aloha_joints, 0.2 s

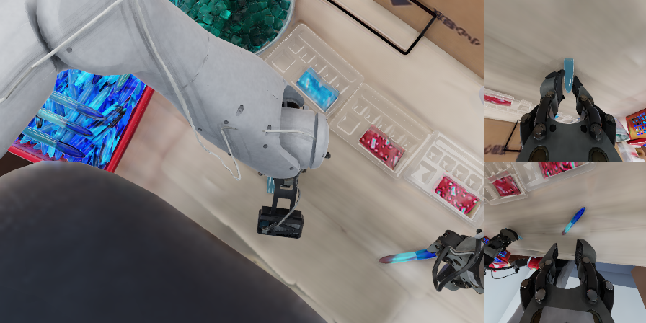R joints 7 -31 -25 -99 39 39 43, 377 -248 106, 0 23 -97, -22 -95 -23, 33. L joints -6 -89 46 -79 62 -40 -14, 352 38 14, 0 0 -100, -51 86 0, 13. Camera 193 -13 972, 14 10 -98, 60 -80 0
[-0.101, -1.550, 0.810, -1.377, 1.089, -0.698, -0.241, 0.11, 0.118, -0.534, -0.443, -1.731, 0.673, 0.685, 0.752, 0.28]

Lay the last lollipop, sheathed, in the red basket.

[-0.142, -1.533, 0.798, -1.423, 1.064, -0.709, -0.257, 0.00, 0.118, -0.534, -0.443, -1.731, 0.673, 0.685, 0.752, 0.28]
